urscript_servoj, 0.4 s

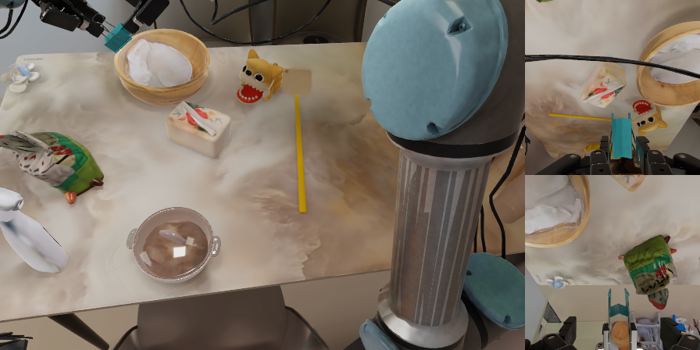R joints 110 -65 77 -121 -48 -62, 574 118 324, 0 72 -70, -100 0 1, 88. L joints 72 -78 95 -125 -132 65, 569 180 313, 0 -71 -71, 100 0 0, 32. Camera -120 -1 748, 56 -15 -81, -16 -98 8
servoj([1.9191, -1.1333, 1.3387, -2.1093, -0.8307, -1.0858]) # right
rq_move(0) # right
servoj([1.2490, -1.3611, 1.6658, -2.1797, -2.3086, 1.1340]) # left
rq_move(162) # left

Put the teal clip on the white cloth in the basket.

servoj([1.9243, -1.1271, 1.3345, -2.1101, -0.8274, -1.0846]) # right
rq_move(164) # left
